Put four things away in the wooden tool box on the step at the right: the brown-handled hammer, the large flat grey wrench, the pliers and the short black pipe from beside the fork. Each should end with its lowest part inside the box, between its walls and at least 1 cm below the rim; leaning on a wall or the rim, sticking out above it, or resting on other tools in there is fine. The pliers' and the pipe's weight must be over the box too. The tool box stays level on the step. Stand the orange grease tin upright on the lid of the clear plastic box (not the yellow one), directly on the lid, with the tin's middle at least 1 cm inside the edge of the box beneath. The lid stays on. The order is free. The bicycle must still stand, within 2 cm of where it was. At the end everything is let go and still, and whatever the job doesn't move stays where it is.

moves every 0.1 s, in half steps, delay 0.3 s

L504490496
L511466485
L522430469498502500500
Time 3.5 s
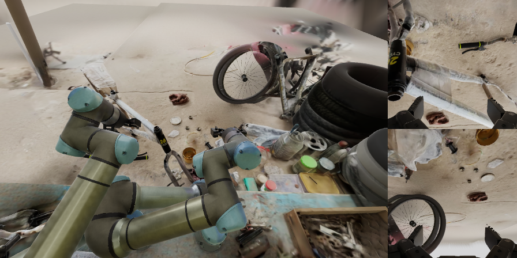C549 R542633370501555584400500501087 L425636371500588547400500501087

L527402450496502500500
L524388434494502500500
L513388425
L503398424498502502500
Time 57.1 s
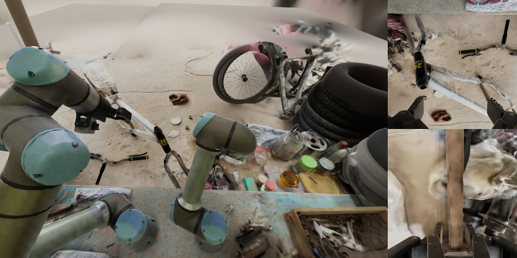C549 R552769402498599488418491443036 L429605350500590545400499503087

R502500500500500498478
R502500498500500498478
R502498500500500500478
hold
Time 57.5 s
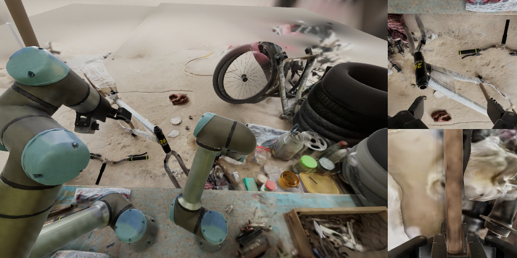C549 R552771402497599488418491443022 L429605350500590545400499503087

hold
hold
hold
R502488500
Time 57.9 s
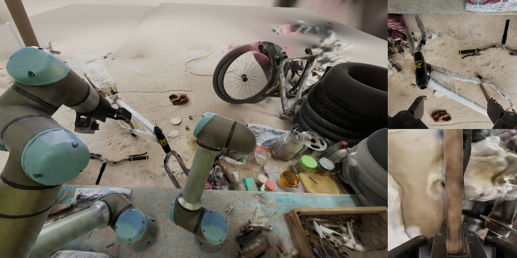C549 R552771402498599488418491443022 L429605350500590545400499503087

R502476500
R502466502
R504464504
R504464506
R504468506
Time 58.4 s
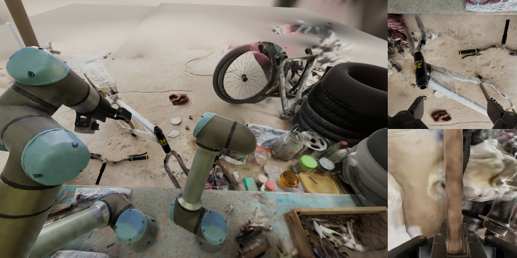C549 R553769401497599488418491443022 L429605350500590545400499503087

R502470506
R502468504
R504464506
R504464506
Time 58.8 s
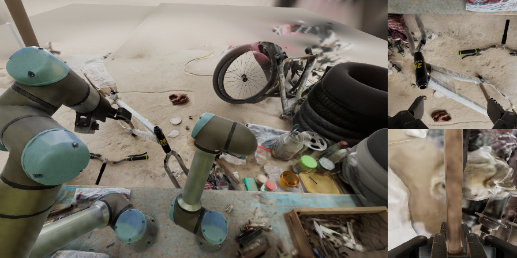C549 R553763402497599488418491443022 L429605350500590545400499503087

R504464506
R504470504
R502482504
R502492504
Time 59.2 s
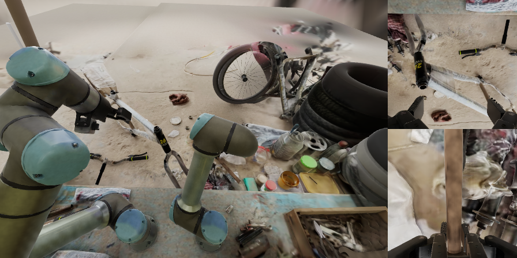C549 R553757402497599488418491443022 L429605350500590545400499503087

R502498502
R500498502
hold
R516478499500506498490
